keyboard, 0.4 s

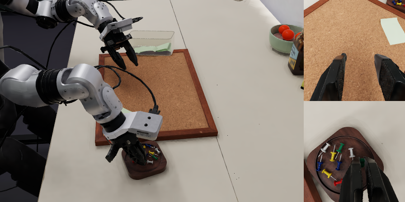R -25 537 446, 48 87 -13, -28 1 -96, 6. L -66 486 743, 52 57 -64, -74 -8 -67, 35. Camera 571, -1 64 77, 100 1 0

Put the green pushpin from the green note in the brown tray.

R> d4 f2 s1 z13 L> d10 r4 w49 k3 q12 j4
